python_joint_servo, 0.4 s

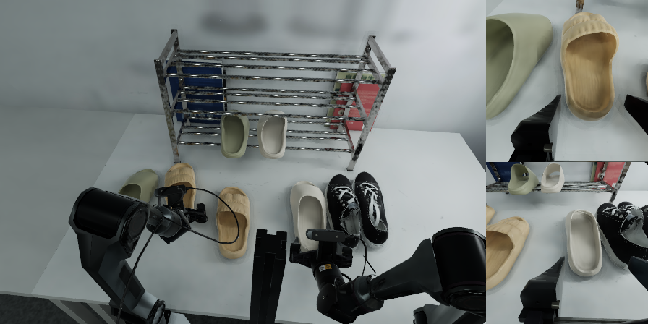R joints 82 98 -27 94 -61 -26, 218 -98 86, 87 0 -50, 1 -100 1, 100. L joints -14 91 -21 -54 -24 28, 311 299 36, 65 18 -74, 27 -96 0, 99. Camera -197 63 806, 69 6 -72, 9 -100 0
right.servo_j([1.433, 1.704, -0.469, 1.633, -1.062, -0.458])
right.gripper.move(0.100)
left.servo_j([-0.237, 1.590, -0.370, -0.941, -0.425, 0.482])
left.gripper.move(0.099)

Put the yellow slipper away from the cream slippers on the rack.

left.servo_j([-0.181, 1.706, -0.409, -0.744, -0.448, 0.310])
left.gripper.move(0.044)
